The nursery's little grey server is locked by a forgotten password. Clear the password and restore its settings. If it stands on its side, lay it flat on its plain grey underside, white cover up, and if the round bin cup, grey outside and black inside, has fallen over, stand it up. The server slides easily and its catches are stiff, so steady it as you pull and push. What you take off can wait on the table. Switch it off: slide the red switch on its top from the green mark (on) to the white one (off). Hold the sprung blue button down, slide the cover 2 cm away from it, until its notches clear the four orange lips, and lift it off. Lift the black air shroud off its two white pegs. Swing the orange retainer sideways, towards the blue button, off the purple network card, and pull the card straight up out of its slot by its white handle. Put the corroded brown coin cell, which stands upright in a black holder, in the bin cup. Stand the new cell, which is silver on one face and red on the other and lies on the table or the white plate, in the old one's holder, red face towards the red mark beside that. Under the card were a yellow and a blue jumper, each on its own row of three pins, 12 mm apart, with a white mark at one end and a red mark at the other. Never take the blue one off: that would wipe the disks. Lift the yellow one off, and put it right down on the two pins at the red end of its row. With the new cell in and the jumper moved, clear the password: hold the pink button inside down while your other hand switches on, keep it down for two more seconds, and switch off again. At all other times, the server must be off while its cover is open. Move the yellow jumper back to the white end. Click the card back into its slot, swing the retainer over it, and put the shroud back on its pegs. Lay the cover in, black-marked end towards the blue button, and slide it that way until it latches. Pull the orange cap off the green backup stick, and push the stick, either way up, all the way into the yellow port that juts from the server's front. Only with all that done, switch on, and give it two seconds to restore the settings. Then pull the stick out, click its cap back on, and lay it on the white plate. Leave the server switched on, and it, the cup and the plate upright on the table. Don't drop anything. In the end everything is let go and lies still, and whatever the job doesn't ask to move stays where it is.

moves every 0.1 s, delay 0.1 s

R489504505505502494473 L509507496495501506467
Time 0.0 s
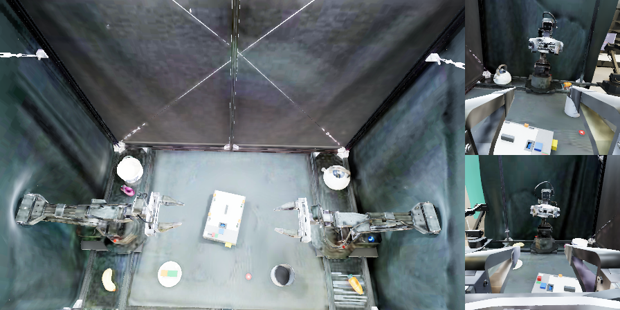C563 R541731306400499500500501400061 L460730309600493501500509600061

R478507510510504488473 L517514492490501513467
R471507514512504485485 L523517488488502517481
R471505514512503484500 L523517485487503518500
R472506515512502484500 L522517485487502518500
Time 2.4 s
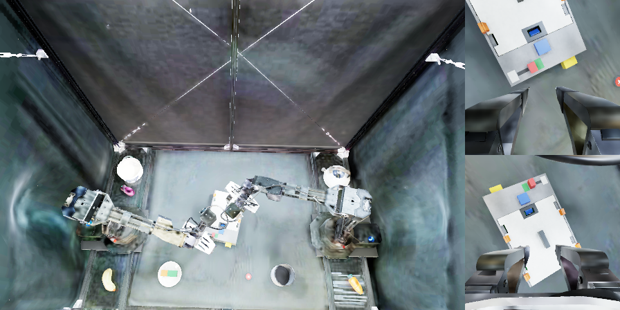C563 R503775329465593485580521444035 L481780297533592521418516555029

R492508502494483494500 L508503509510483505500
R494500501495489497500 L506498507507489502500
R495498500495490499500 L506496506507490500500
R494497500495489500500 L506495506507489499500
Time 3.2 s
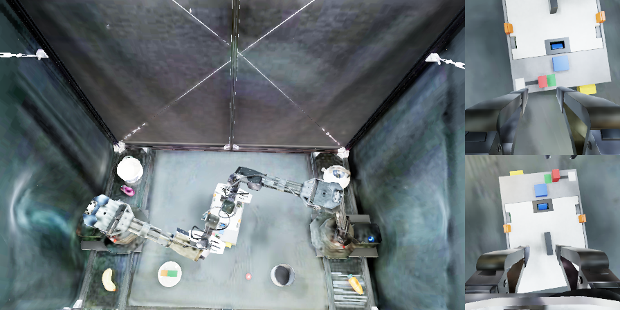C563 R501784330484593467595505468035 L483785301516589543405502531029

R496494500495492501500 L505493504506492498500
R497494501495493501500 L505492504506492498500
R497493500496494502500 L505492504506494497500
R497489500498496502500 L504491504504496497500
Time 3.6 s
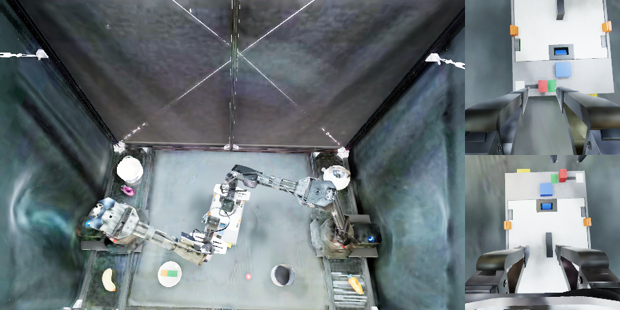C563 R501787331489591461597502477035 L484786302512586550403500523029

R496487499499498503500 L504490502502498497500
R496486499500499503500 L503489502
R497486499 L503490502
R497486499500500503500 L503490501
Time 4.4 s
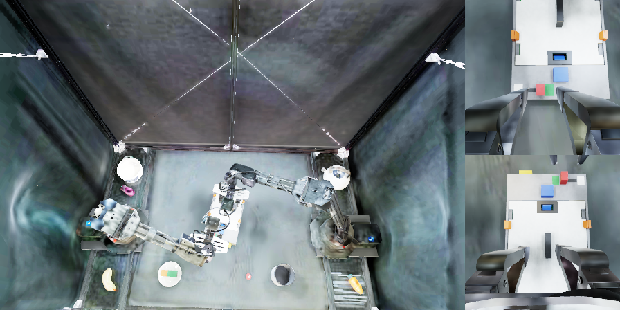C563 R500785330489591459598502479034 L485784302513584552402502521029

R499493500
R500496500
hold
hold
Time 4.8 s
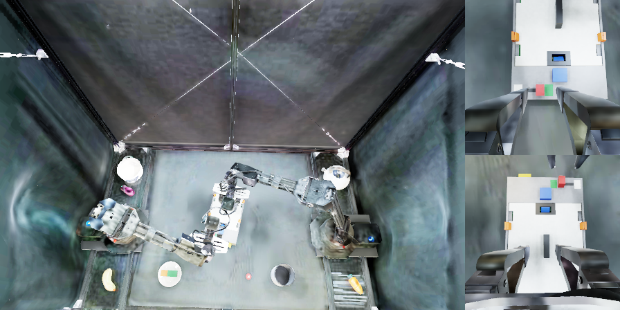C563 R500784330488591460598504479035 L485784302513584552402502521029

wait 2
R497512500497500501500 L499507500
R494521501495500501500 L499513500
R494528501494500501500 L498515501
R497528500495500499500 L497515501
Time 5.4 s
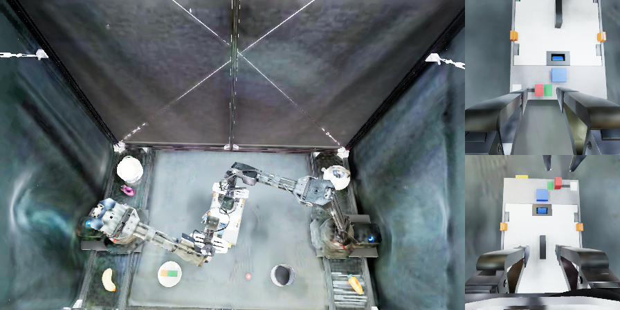C563 R498787331484588456597507479035 L485786302514585551402504521029

R499526499496500497500 L497517501500500501500
R502524498498500496500 L497518501
R502523498498500496500 L497518501
R501521498499500496500 L497516501500500502500
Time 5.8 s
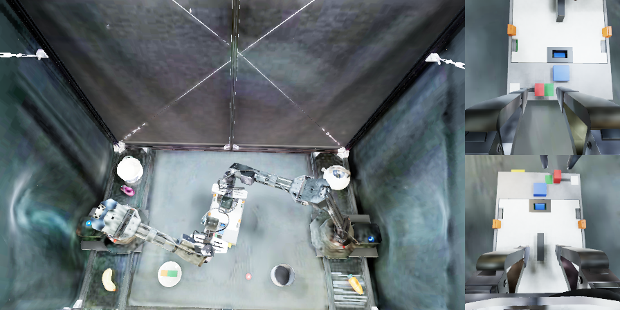C563 R498791331486588454597505478034 L485789302515585551402505521029

R502518498499500496500 L497514501500500503500
R501513498 L497515502500500504500
R501511498 L497515502500499504500
R501511499 L497514501500499503500
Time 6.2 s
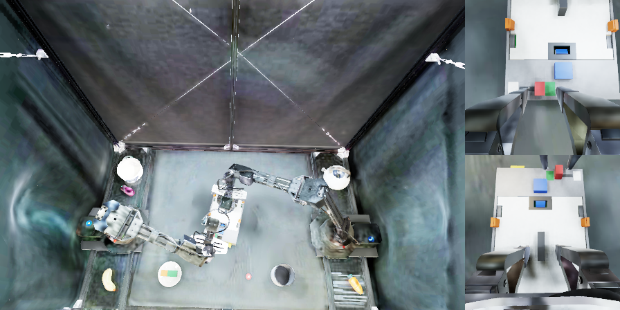C563 R498792331486588454598504478034 L485792302513585551402503521029

R501511499 L498510502
R501507499 L498507502
R500504499 L498506502
R500504499 L498506502
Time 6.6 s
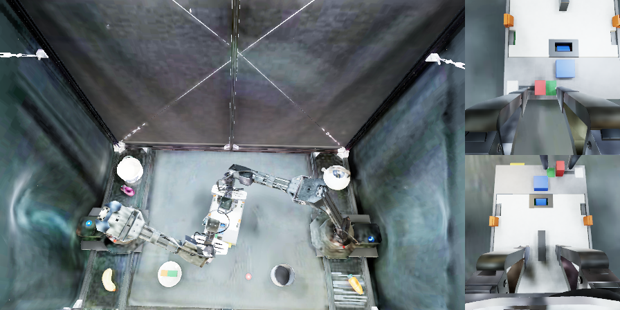C563 R498794331488588454598502478035 L485793302513585551402502521029

R500503499 L498505502
R501503499 L498505502
R501503499 L498504502
R501503499 L498504502
R501503499 L498504502
R501501499500499500466 L498502502
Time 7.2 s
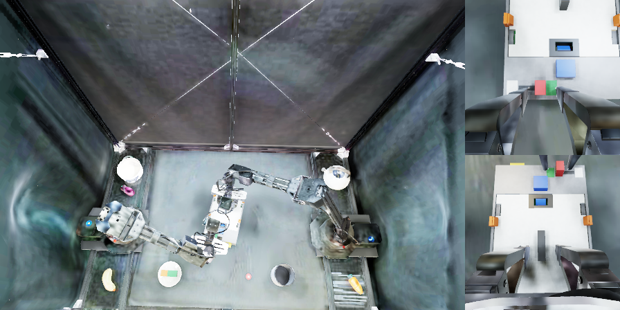C563 R498794331488588454598502478034 L485794302513585551402502521029

R500499499500499500466 L499500502
R500499499500500500480 L499498502
R500499499500500500491 L500497501
R500499499500499500491 L495497502
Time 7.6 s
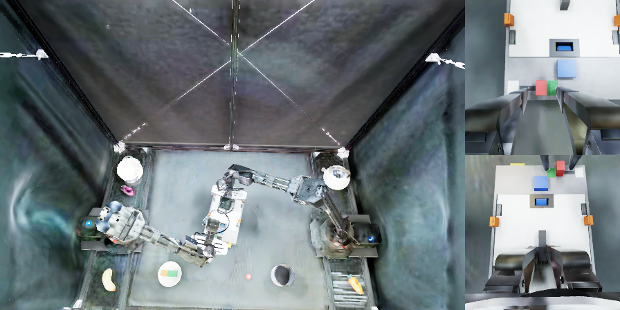C563 R498794331488588453598502478010 L484794302511585551402501520029

R500499499500499500491 L490497503
L485497504
L484497504
L484496503
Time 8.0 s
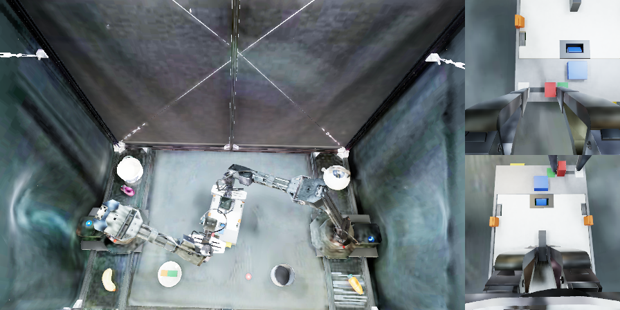C563 R498794331488588453598502478010 L480794304511585551402500520029

L484497502
L490497501
L496497500
L498496499
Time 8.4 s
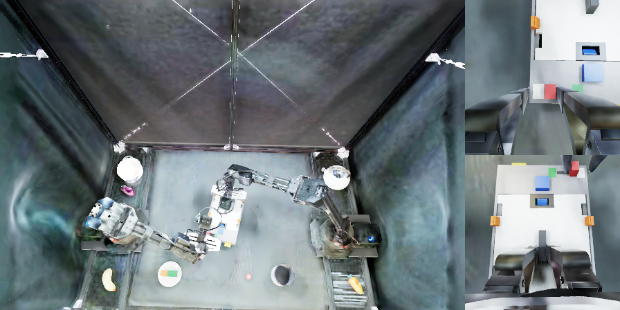C563 R498794331488588454598502478010 L477794305511585551402501519029

L498495499
L499490498
L500484498
L503481498
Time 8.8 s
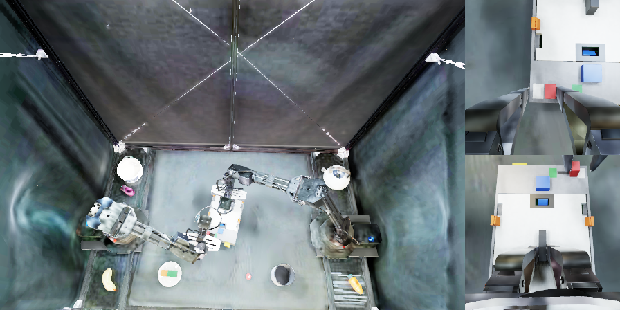C563 R498794331488588454598502478010 L476792305510585551402500519029

L506479498
L519485500
L528491502
L529496505
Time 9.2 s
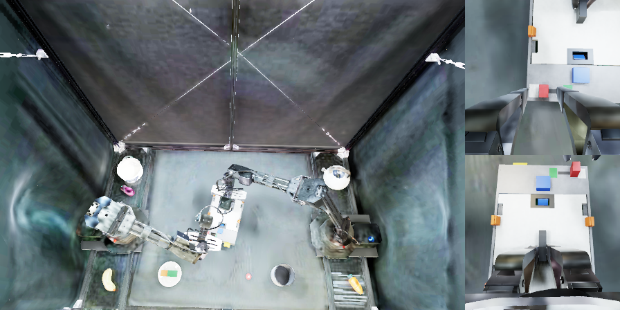C563 R498794331488588454598502478010 L480788305511585551402501520029

L520498504
L518498503
L517498503
L517498503
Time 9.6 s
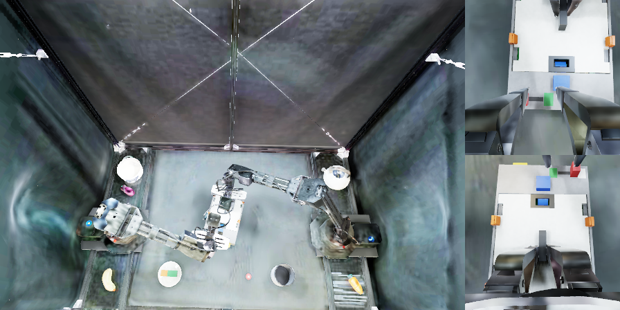C563 R498794331488588454598502478010 L486788306511585551402500520029

L515498503
L513498502
L512498502
L512497502
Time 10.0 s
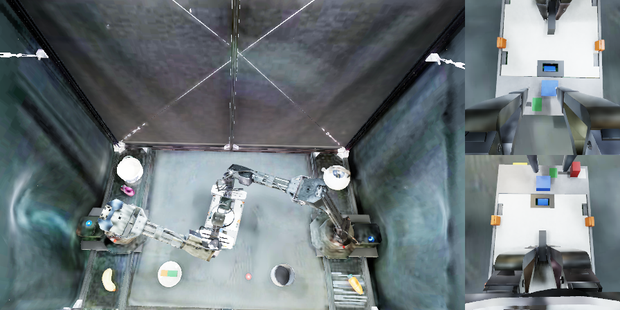C563 R498794331488588454598502478010 L490788307511585551402500520029

L512497502
L510496502
L507497502
L505496501
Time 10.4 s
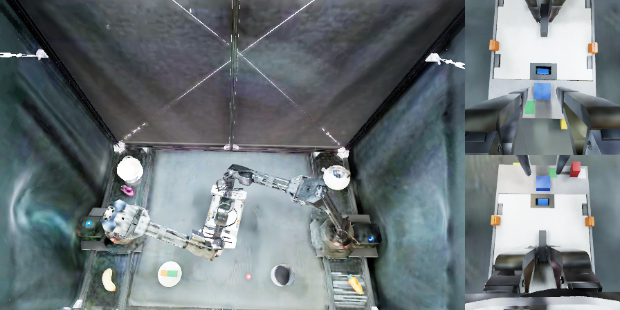C563 R498794331488588454598502478010 L492788307511585551402500520029

L504497500
L504497500
L504497500
L503497501
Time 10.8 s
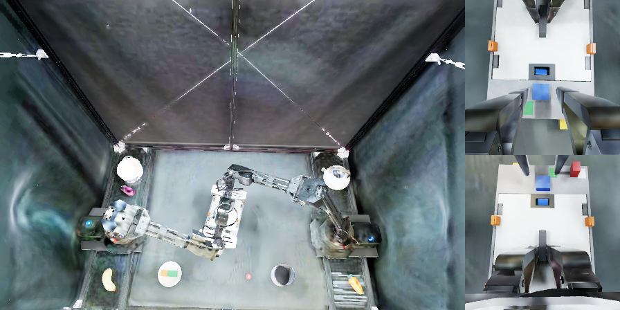C563 R498794331488588454598502478010 L493788307511585551402501520029

L502499501
hold
hold
hold
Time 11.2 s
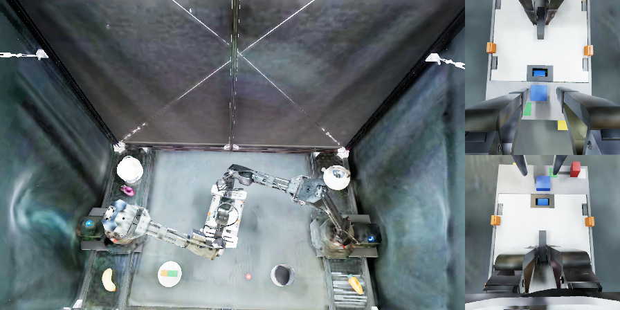C563 R498794331488588454598502478010 L493787307511585551402501520029

hold
L500501500500501500471
L499503499500502500471
L498510500500502500486
L495516501
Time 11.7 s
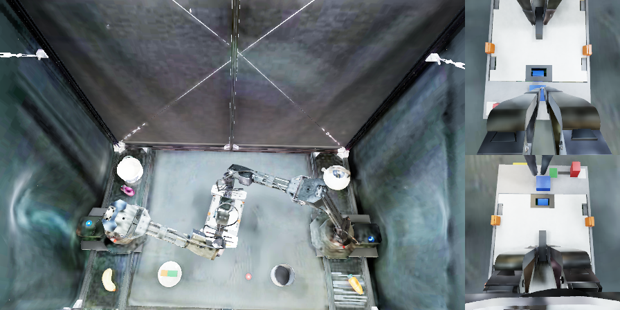C563 R498794331488588454598502478010 L494788307512585551402501521000

L493520500
L493520499
L494514499
L495508498
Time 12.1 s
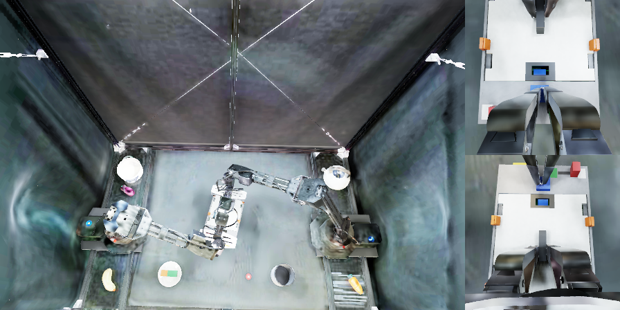C563 R498794331488588454598502478010 L493793308513585551402502522000

L495506498
L495506498
L495505498
R501500504 L495505498
R502500508 L496505498
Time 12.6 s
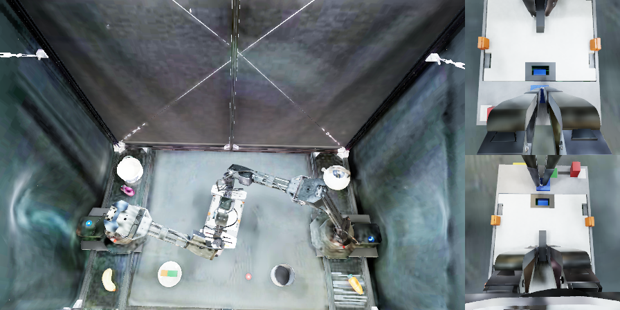C563 R498794331488588454598502478010 L493793308513585551402502522000

R503500510 L498503499
R503500513 L498503499
R503501514 L498503499
R504501517 L498503498
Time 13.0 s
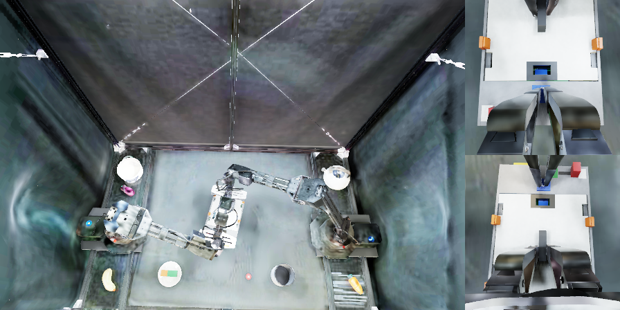C563 R498794331489588453598502480010 L493793308513585551402502522000

R504501519500502499491 L498503498
R504501518 L498503498
R503501515 L498503498
R501501511 L498503498
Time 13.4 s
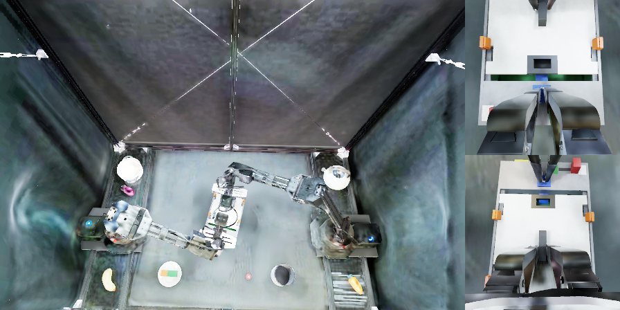C563 R499794333489587453598501479010 L493793308513585551402502522000

R501501510 L498502498
R501500510 L498502498
R501500509 L498503498
R500500506 L498502498
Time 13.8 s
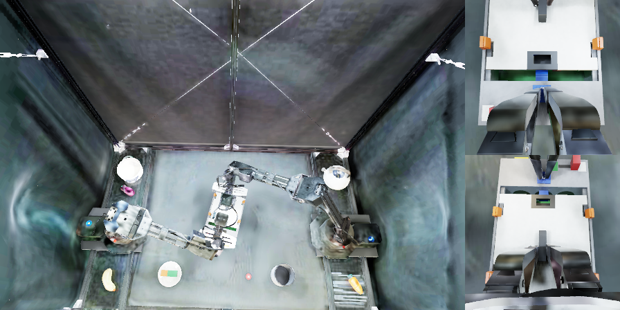C563 R499794335489588453598501479010 L493793308513585551402502522000

R499500503 L498502498
L498502498
L498502498
L498503498
R499493501500500502491 L498502498500500501528
R499487501501500503491 L498502498500500501528
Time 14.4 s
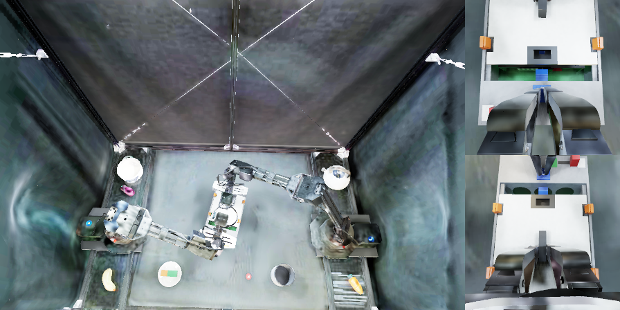C563 R500794336489588453598501478010 L493794308513585551403502522016

R499474500 L498503499500500501519
R500461500
R505453502501500503491 L499494501
R510453503500500503491 L500488501
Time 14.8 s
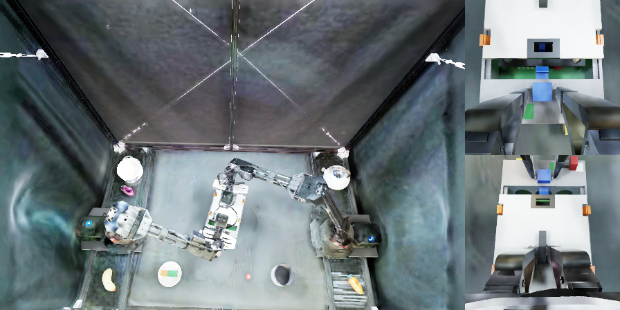C563 R500788337489588453598501478010 L492794307513585552403501522027

R522467507 L501482501
R532479509 L503476502
R539489509 L506470501
R527492504 L507474501499501496500
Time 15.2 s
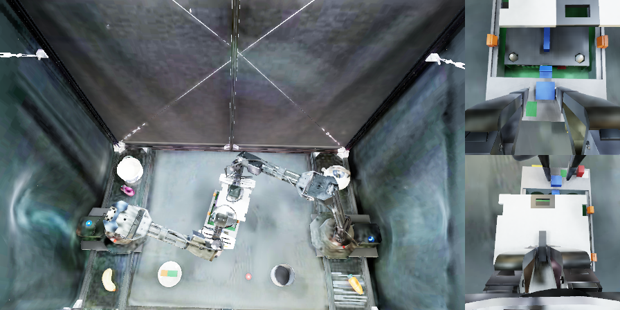C563 R510781341488588454598502478010 L490791307509585552402497522027

R526493504500499501491 L510480511498501496500
R532494503 L512485521497500496500
R538494506 L514486529496499496500
R527495505 L512486523497499496500
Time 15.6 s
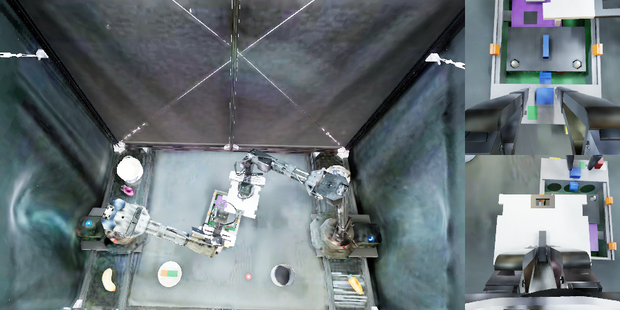C563 R521781344488588454598502479010 L491789312509587549403497522027

R527497505500500500491 L513492524497500495500
R532501504 L515498528496501495500
R538502506 L516502536495500496500
R538508508 L510500529497499497500
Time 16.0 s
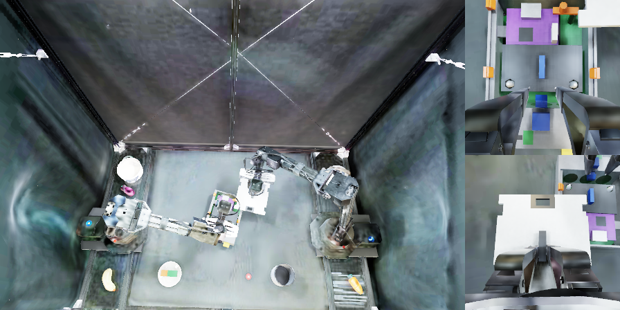C563 R531782348489588454598502480010 L495791320511589545403501523027

R535516507499500499491 L507498516
R533520505 L506494504
R529526503 L505494501
R523527501 L504494501
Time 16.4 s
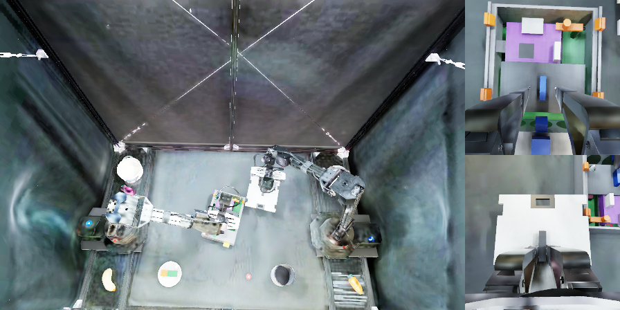C563 R543790352489588454598501480010 L495792324511589544402502521027

R517526499 L504494501
R514524498 L504494502
R509518496 L504494502
R506516495 L503495501
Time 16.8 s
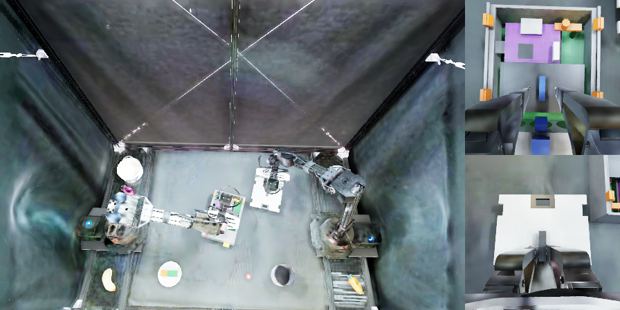C563 R547797354488588455598502479010 L496791324511589544402502522027

R505516494 L503495501
R505516494 L502496500
R504513494 L501497500
R503512493
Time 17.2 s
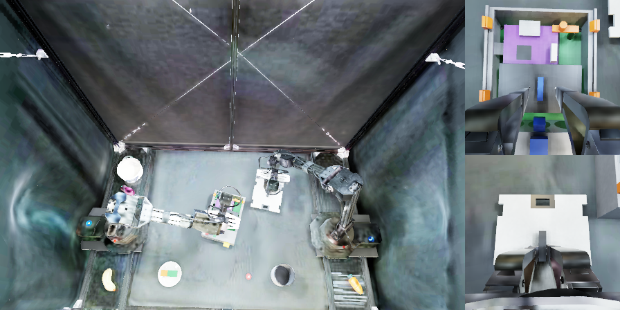C563 R548801354489589455598502480010 L496791324512589544403503522027

R503511493
R502511493
R502512493
R503510493
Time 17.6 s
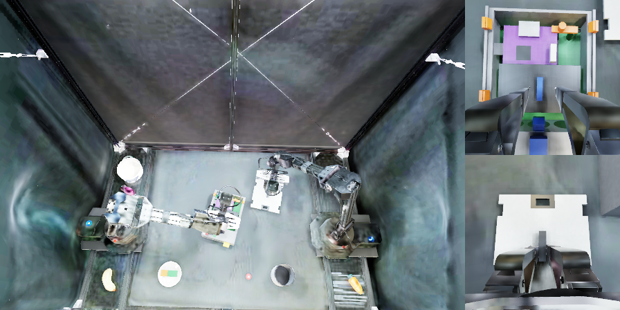C563 R548804354489589455598502480010 L496790324513589544403503522027

R503507492
R502504493
R502503493
R502503493
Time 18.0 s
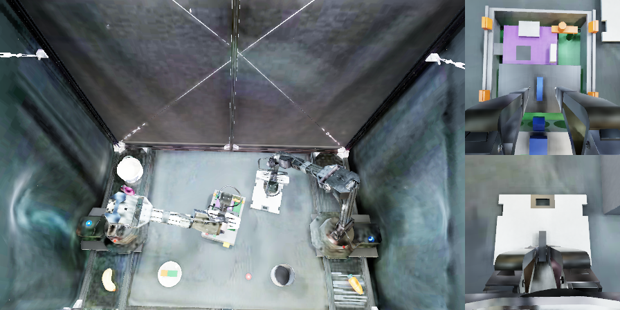C563 R548805354489588455598502480010 L496790324513589544403503522027

R502503493
R502503494
R501501495
R501501497
R500500498
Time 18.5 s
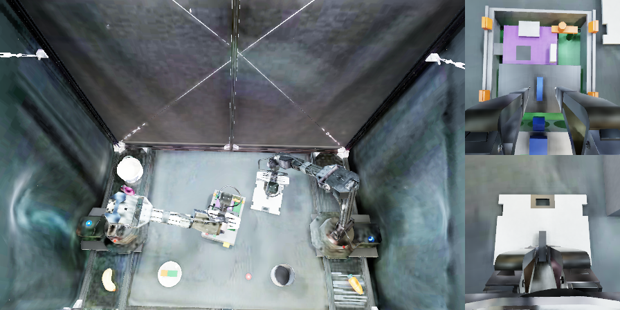C563 R549805353489588453598501479010 L496790324513589544403503522027

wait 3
L499506501
L499510502500501500500
L498514501
L496516501500501502500
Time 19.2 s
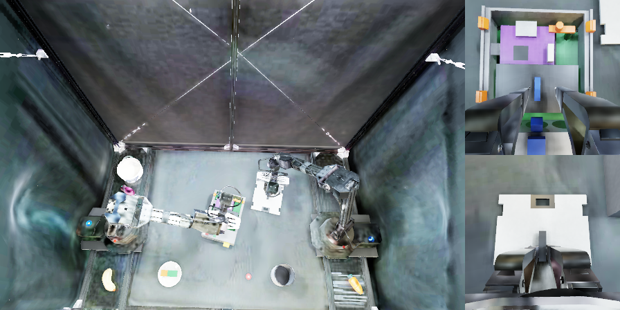C563 R549805352489588453598501479010 L497791324515589543403505524027

L495514502
L495514502
L495515502500500503500
L495517502500500504500
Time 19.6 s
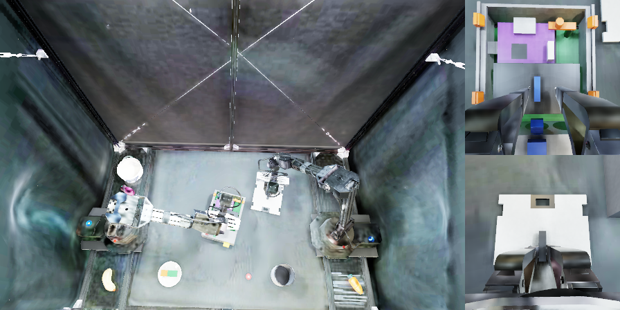C563 R549805352489588453598501479010 L497793324515589543403504524027

L495516502500500504500
L495513502500499504500
L496510502
L496509502
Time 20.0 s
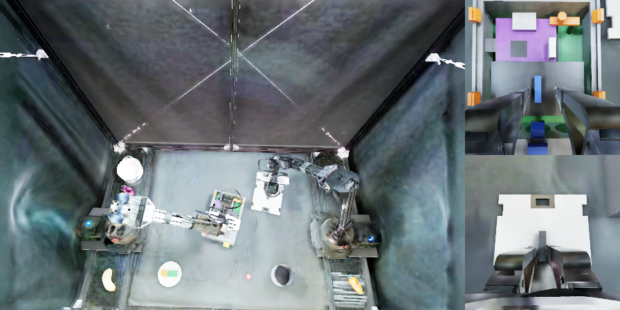C563 R549805352489588453598501480010 L497796324513589543403502524027

L497507502
L497506502
L497505502
L498503502
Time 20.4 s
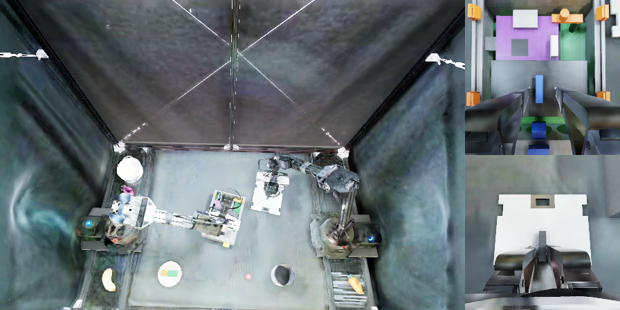C563 R549805352489588453598501480010 L496797324512590543403501524027

L498502502
L499501501
hold
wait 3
R500500501500500500514 L499501500501501500472
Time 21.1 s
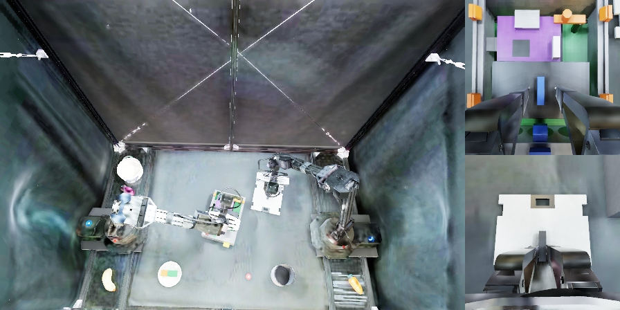C563 R549805352489588453598501480010 L496797324511590543403501524027

R500500501500499500509 L499501500501501500472
R500500500500500500506 L500500500500500499486
L500499499500500500494
L500500500500500500494
